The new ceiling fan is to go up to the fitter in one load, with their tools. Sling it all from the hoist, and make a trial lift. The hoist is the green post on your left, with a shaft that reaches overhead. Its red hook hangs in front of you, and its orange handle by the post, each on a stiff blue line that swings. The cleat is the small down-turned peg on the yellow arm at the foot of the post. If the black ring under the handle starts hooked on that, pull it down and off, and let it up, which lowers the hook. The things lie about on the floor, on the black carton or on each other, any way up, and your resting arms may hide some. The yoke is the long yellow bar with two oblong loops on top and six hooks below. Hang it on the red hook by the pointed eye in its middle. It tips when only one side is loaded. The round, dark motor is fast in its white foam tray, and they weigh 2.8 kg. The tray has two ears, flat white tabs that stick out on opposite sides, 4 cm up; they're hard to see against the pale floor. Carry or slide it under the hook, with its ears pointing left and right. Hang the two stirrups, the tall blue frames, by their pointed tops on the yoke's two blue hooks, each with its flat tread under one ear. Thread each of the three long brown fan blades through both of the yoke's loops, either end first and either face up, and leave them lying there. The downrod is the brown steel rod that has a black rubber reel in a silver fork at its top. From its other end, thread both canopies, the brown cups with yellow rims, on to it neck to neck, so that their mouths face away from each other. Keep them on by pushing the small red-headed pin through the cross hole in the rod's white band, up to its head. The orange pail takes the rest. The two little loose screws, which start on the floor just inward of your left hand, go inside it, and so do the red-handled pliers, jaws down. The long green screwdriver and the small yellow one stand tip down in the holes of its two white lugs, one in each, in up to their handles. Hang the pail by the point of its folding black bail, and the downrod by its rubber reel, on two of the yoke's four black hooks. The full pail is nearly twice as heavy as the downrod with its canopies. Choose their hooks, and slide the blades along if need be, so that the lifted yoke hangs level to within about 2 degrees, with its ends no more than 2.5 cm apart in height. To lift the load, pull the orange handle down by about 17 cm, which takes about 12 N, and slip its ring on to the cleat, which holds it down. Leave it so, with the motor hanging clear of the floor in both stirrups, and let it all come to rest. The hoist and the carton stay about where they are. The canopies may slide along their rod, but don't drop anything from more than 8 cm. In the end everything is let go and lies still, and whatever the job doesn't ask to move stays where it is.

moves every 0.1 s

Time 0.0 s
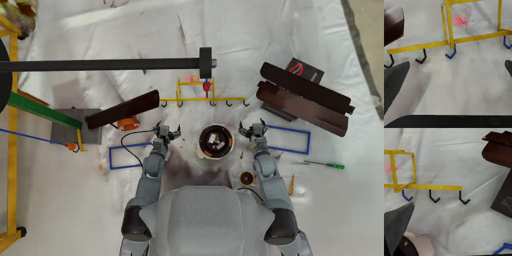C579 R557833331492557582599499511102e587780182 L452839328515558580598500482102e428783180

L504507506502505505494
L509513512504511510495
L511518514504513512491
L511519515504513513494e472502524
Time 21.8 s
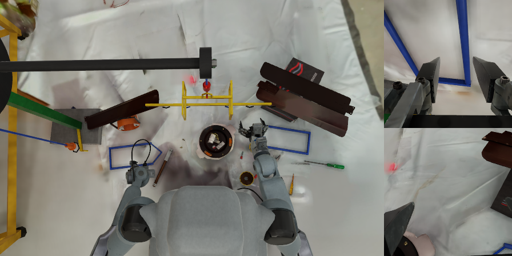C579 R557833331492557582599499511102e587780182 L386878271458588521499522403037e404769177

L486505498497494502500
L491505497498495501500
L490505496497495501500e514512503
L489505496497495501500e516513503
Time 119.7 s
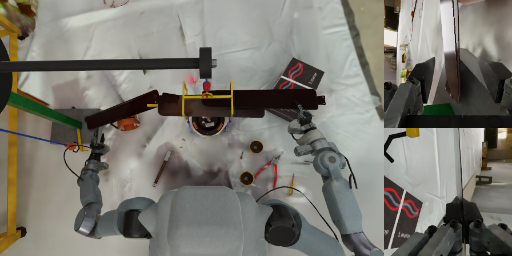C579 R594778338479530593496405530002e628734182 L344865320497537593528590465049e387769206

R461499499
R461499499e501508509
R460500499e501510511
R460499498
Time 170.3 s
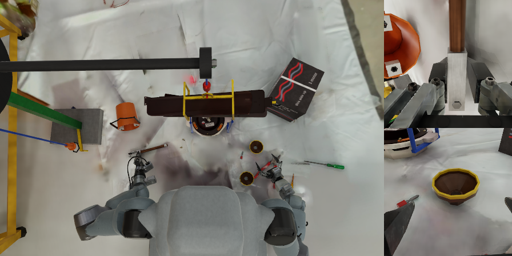C579 R579877285460539583590499544101e583778175 L396890292479555581513583446020e384766206

L497502499510499503490
L495503500503499501490
L496500503
L499500502
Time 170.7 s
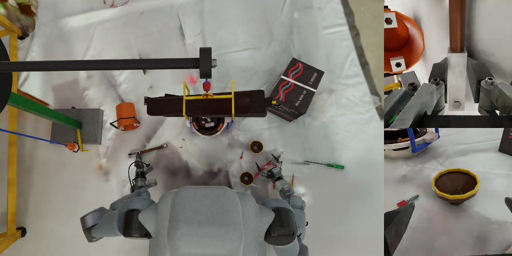C579 R579877285460539583590499544101e583778175 L395891291478550584512586451020e389770204

L500500502
L500500502
L500500502
L500500502
L500500502
L500500502
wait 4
L501500501500500500514
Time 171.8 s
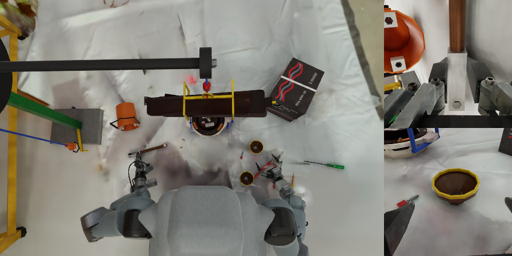C579 R579877285460539583590499544101e583778175 L394891291477550584513587452020e389770204

L501500500500500500508
L501499500500500500506
hold
hold
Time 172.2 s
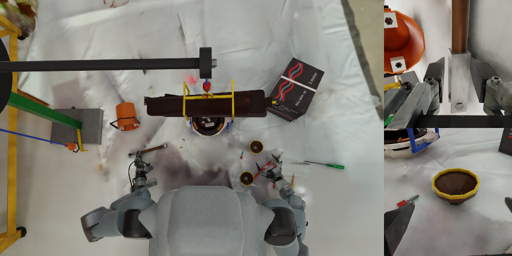C579 R579877285460539583590499544101e583778175 L395891292477550584513587451027e389770204

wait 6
L501500495
L502500491
L503500488
L504500488
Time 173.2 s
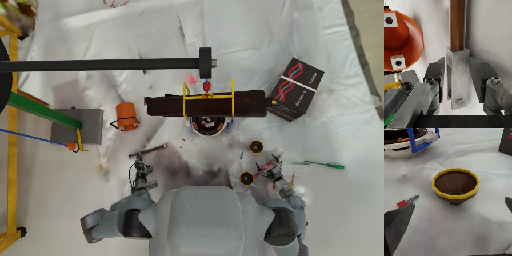C579 R579877285460539583590499544101e583778175 L395890288477550584513587452027e388769203

L504496487498500500500
L504493486497500499500
L503491492493501496506
L501493497489502493506
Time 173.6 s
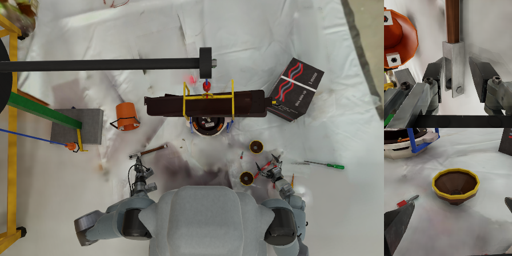C579 R579877285460539583590499544101e583778175 L396888284480558579515582444030e383763202

L499490504487502492506
L501491505486502491500
L502489508486503491500
L500489511486503491500
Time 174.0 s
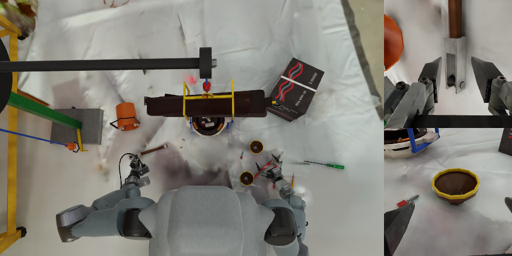C579 R579877285460539583590499544101e583778175 L394886284490576564521564427034e373749209

L499489511485502491500
L499489511486502491500
L499489511486502491506
L497490510486502491506
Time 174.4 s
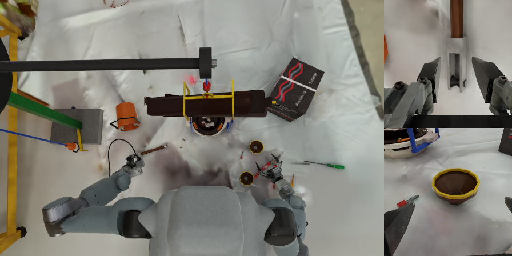C579 R579877285460539583590499544101e583778175 L394883285502590544526542413037e367738216

L496489512486502491506
L494490510486502492500
L492490511486502493500
L492491511486502492500
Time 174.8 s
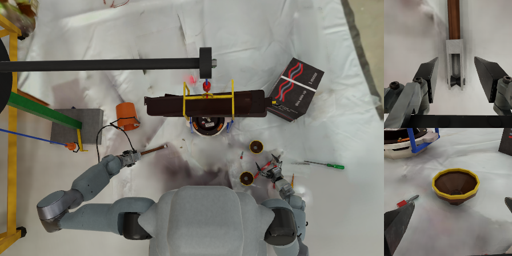C579 R579877285460539583590499544101e583778175 L394881286513596524526520406041e366734220

L492490512486502492500
L491491512486501492500
L494495511493500496500
L494499509
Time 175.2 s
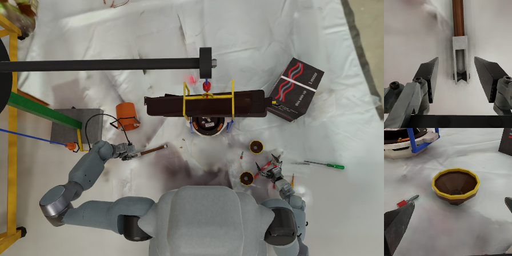C579 R579877285460539583590499544101e583778175 L391877290523597506525500403041e367738224

hold
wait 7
L504511499501499495500
L507521497503497491500
L501517496501497494500
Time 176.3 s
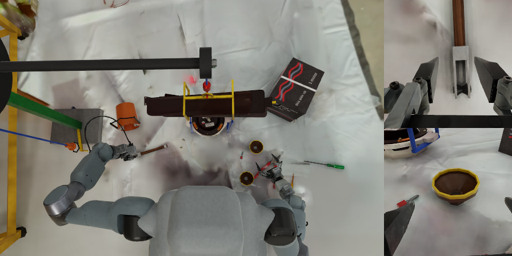C579 R579877285460539583590499544101e583778175 L394881290530595509526501404041e368741224

L498515494501497495500
L503515499503497494500
L502517496501497495500
L500509497500498497500
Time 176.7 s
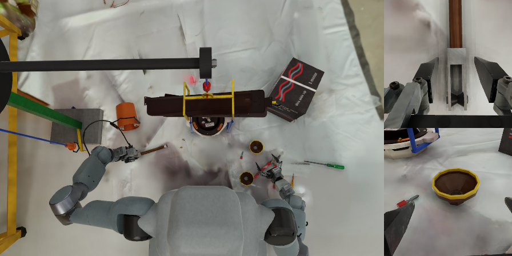C579 R579877285460539583590499544101e583778175 L395888288537592511530500405041e370747224

L499507499501499497500
L502507500502500495500
L502508500501499495500
L499505501
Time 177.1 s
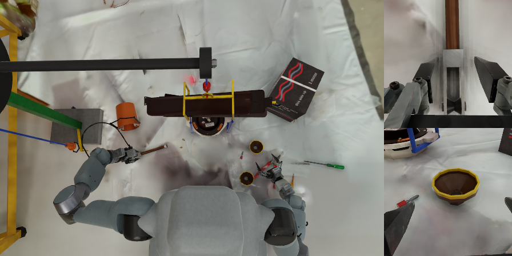C579 R579877285460539583590499544101e583778175 L396891288542590512530499405041e372750224

L499504503502499498500
L502505503502500496500
L502507502502499496500
L500505503502499497500
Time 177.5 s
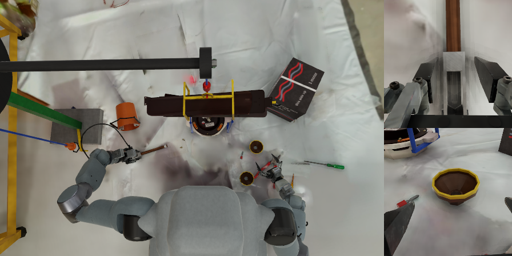C579 R579877285460539583590499544101e583778175 L397893288547587514530500405041e374754225

L498502502501499499460
L498500502500499500460
L499499502500500500471
L500499502500500499477
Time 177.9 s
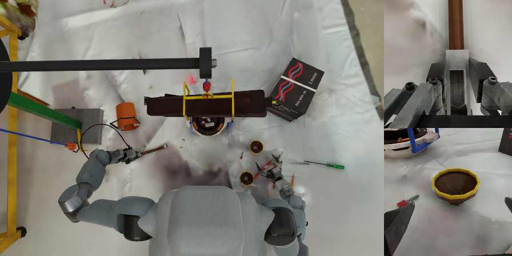C579 R579877285460539583590499544101e583778175 L397894288547587515530500405023e375754225

L500499502500500499477
L500499501501500500478
hold
hold
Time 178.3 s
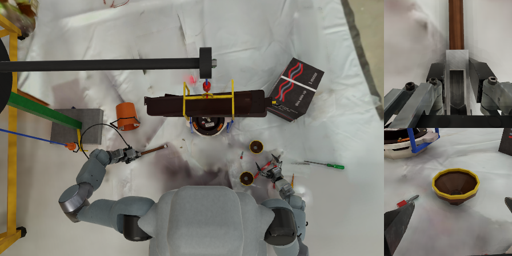C579 R579877285460539583590499544101e583778175 L397894289547587515530500405023e375755225

hold
hold
hold
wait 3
L500485501502500493490
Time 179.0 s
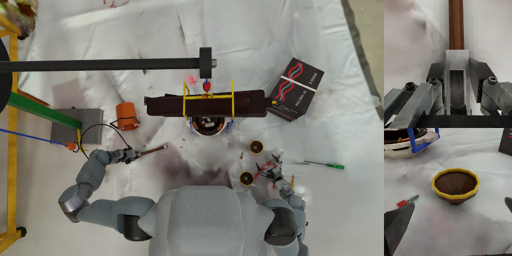C579 R579877285460539583590499544101e583778175 L397894288547587515530500405023e375754225

L501471501505500486490
L501471500505499487490
L508477498504498490490
L525486497502499494490
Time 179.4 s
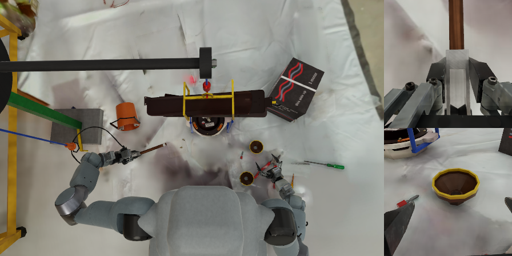C579 R579877285460539583590499544101e583778175 L400882289562575521532501405023e373752223

L535494497501499497490
L541496498501499497490
L541496496
L539496496500500498490
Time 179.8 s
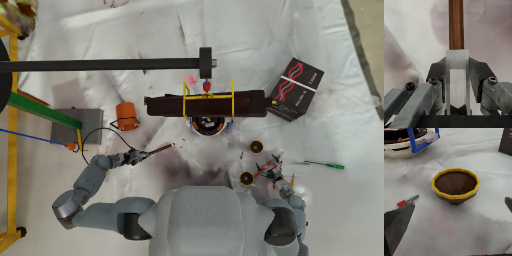C579 R579877285460539583590499544101e583778175 L413881288564574523534501406023e372749220

L541495496501500497490e502503490
L540496496e503504489
L541496498501499497490
L542495499501498497490
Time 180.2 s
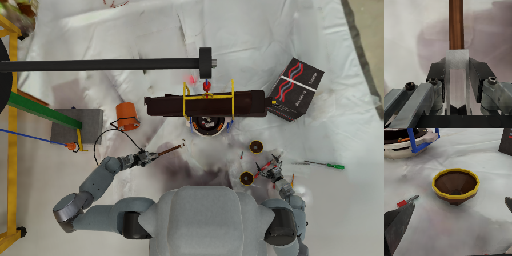C579 R579877285460539583590499544101e583778175 L429880286565572525535501406023e372750216

L541496498
L542496497500499498490
L543496498501499497490
L542497498500499497490
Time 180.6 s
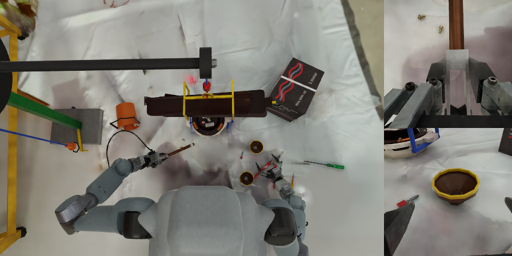C579 R579877285460539583590499544101e583778175 L444879286566570527537501407023e374753215

L541498499500498498490
L541497500500498498490
L542497499500499497490
L542497501500498497490
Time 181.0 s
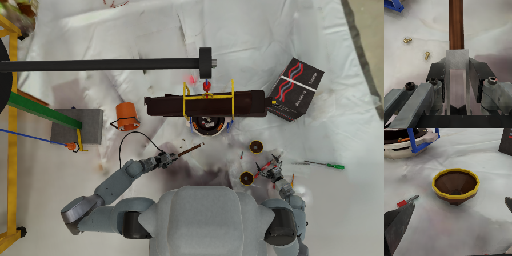C579 R579877285460539583590499544101e583778175 L459878286566569529540500409023e377757213

L540498502500497498490
L541497503500497498490
L541498503499498497490
L541498504499498497490
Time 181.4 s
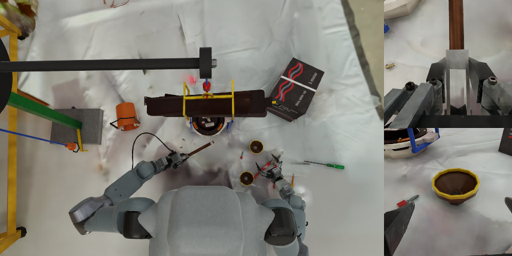C579 R579877285460539583590499544101e583778175 L473879286566568531544498410023e382764212

L539499507500497498490e520522495
L541498508500496498490e522523494
L540498507499495497490
L539499507499496497490
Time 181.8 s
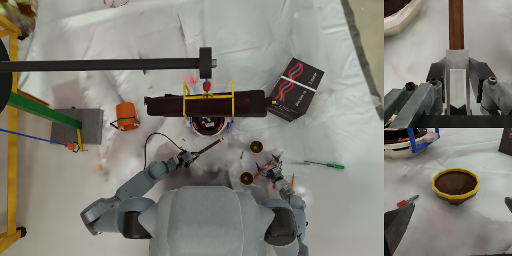C579 R579877285460539583590499544101e583778175 L486879288565567534549497413023e389772211

L539500508499496498490
L539500510499496498490
L539499510499496498490
L538500509499496498490
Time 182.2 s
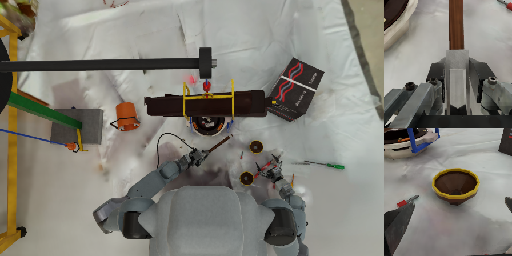C579 R579877285460539583590499544101e583778175 L503880291564567538555493417023e400780211

L538500509499496498490
L538501509498496498490
L539500510498496498490
L536499509499496498490
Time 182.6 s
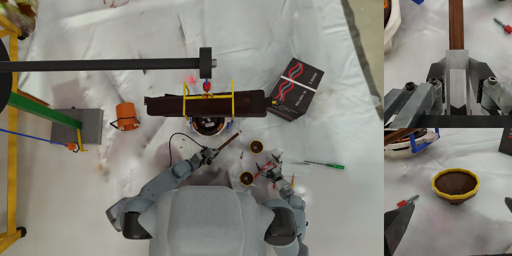C579 R579877285460539583590499544101e583778175 L517881294563566540561490421023e410787211

L524499506
L519500504500499499490
L518500506500498499490e519508499
L522498505e520508499
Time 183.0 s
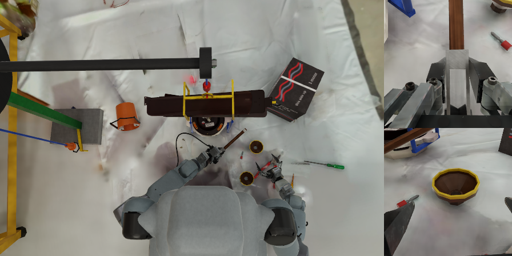C579 R579877285460539583590499544101e583778175 L525881296563566542563489423023e417790211

L517499503499498499490
L512501502
L512499503
L511499503500499499490
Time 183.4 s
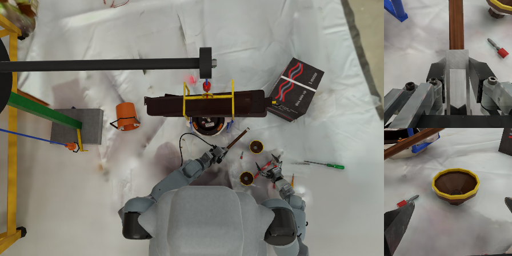C579 R579877285460539583590499544101e583778175 L529881296562566542564488424023e421792211

L511498504
L511497503
L511497503500499499490
L508498502
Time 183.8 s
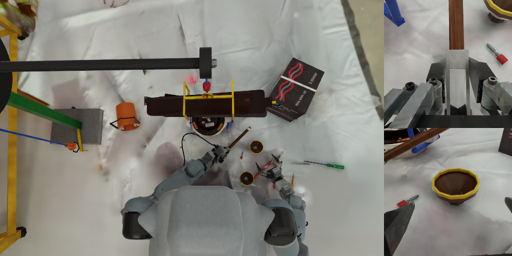C579 R579877285460539583590499544101e583778175 L531882297562566543565487425023e424792211

L506498501e499501506
L503498501e498500506
L504497502
L503497502
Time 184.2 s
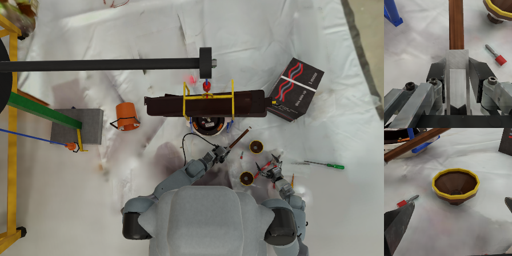C579 R579877285460539583590499544101e583778176 L532881297562566543565487426023e424793212

L503497502
L503497502
L503497501
L503497501
L503498501
L503498501
L503498501
L503498501
L503498501
L502498501
L502499500
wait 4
R494506510
R489511520
R490507517
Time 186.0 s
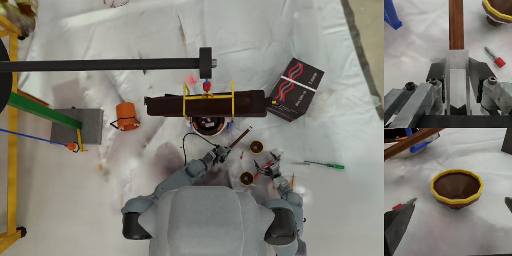C579 R577879289460539583590499544101e582780178 L533881297562566543565487425023e424793213

R492507514
R492510514
R490508517
R495505510
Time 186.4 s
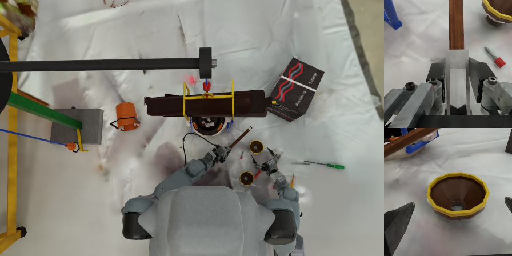C579 R574882295460539583590499544101e581783183 L533881297562566543565487425023e424793213

R496505507
R496506507
R495505508
R496504506
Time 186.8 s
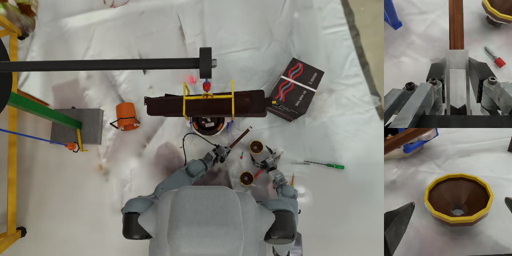C579 R573884298460539583590499544101e580785186 L533881297562566543565487425023e424793213

R497503506
R497503506
R496503506
R496503504
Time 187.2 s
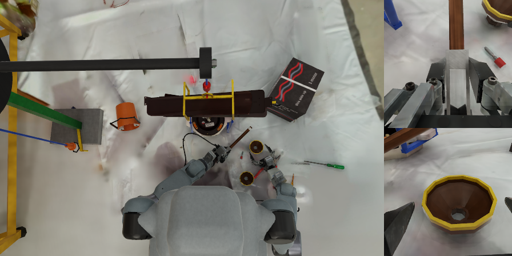C579 R572885300460539583590499544101e580786187 L533881297562566543565487425023e424793213

R498502502500501501460e505500503
R500501501500501501460e505499502
R499501499500499500460
R500501500500499500460
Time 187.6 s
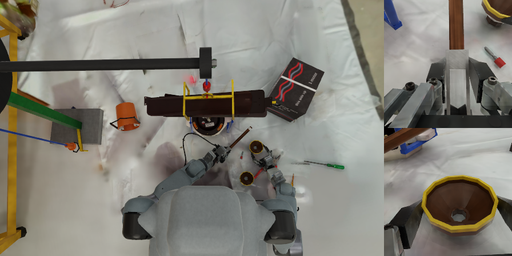C579 R571885301460538583590499543080e581786188 L533881297562566543565487425023e424793213

R500501500500500500460
R500501500500500500460
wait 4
R500487500
R500473500500500499490
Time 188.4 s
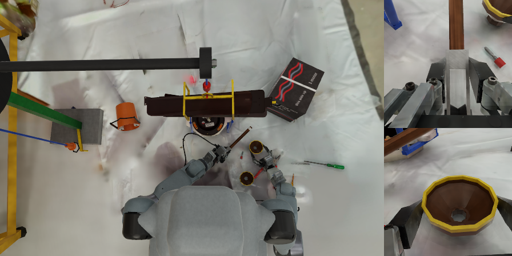C579 R571883300460539583590500543080e581785186 L533881297562566543565487425023e424793213

R502466506504498494490
R502468511506497490490
R503472514507496488490
R503475513508496486490
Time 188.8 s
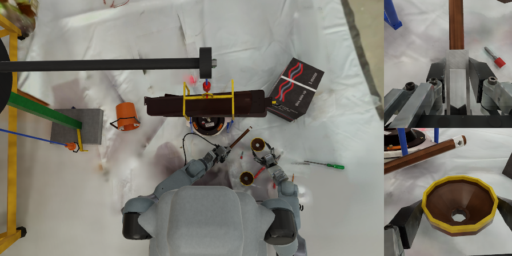C579 R572873304462540584587483547080e583780180 L533881297562566543565487425023e424793213

R505477515509496485490
R504477515509495485490e509493496
R505477516509495484490e511493497
R502478515509495484490
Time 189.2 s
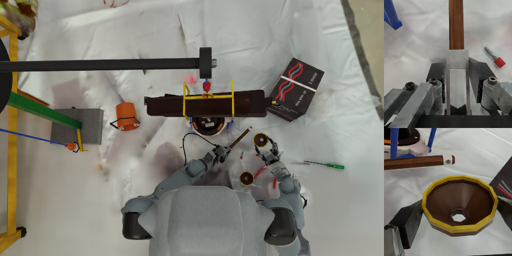C579 R574866309466539585578461549080e586778178 L533881297562566543565487425023e424793213

R501479515509495485490
R503479515509495484490
R505479516509495484490
R504479515509496484490e512494501
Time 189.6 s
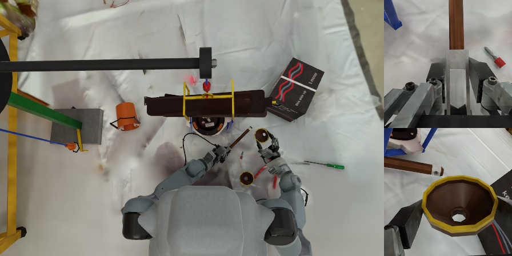C579 R576858315469537588559436548080e587777178 L533881297562566543565487425023e424793213

R504481515509496484490e514494502
R499484514508494485490
R500486514508495485490
R501485516509496484490
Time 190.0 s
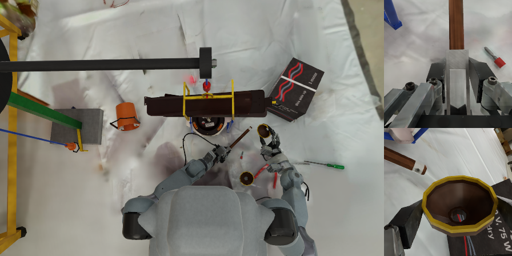C579 R577853320472535589538419544080e591776179 L533881297562566543565487425023e424793213

R499488515509495484490
R499490515509495484490e508500508
R499493515509496484490
R497496514508495485490
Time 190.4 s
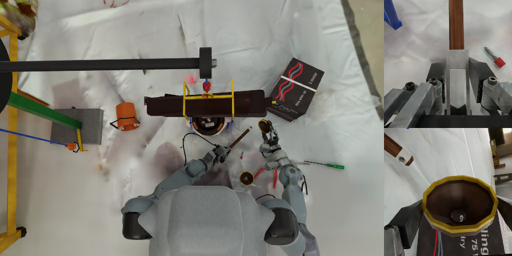C579 R577851325473531591514408536080e593777182 L533881297562566543565487425023e424793213

R497499514508495485490
R499501514508496484490
R496506513508496484490
R495509513508496484490
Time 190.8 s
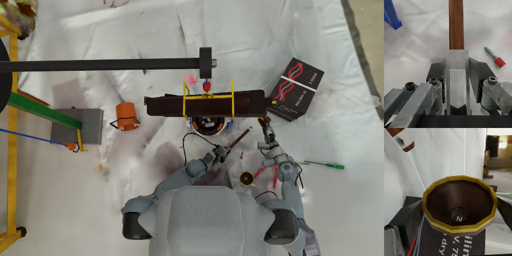C579 R576852330475528593488404525080e594779187 L533881297562566543565487425023e424793213

R495512513508496484490
R494513513508496485490
R493513512508496485490
R494513511507496485490
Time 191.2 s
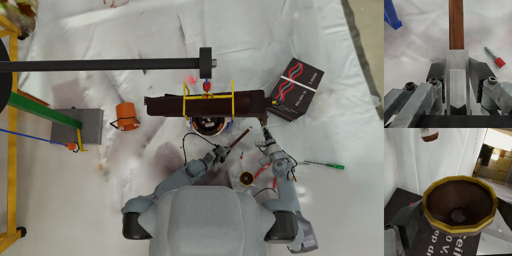C579 R574857335475524594467407515080e593782193 L533881297562566543565487425023e424793213

R496508506504498492490
R495507503503499494490
R493507501504498493490
R493505501503498495490
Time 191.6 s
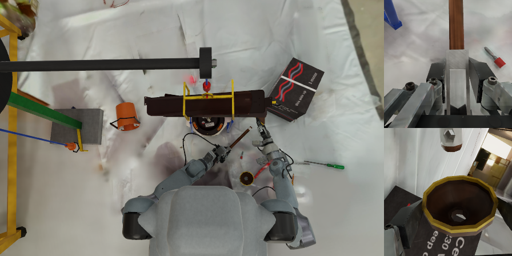C579 R571861336475522594454412508080e592784197 L533881297562566543565487425023e424793213

R496503499
R495501497
R494501495
R494502494
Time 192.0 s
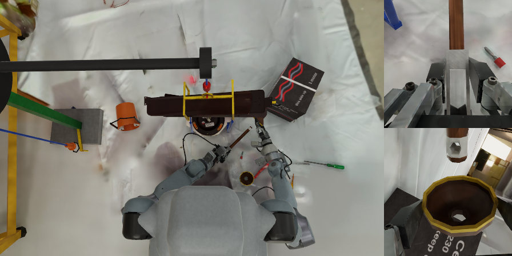C579 R570862336475521594453412507080e591785197 L533881297562566543565487425023e424793213

R494502495
R495501496
R497500498
R498499499
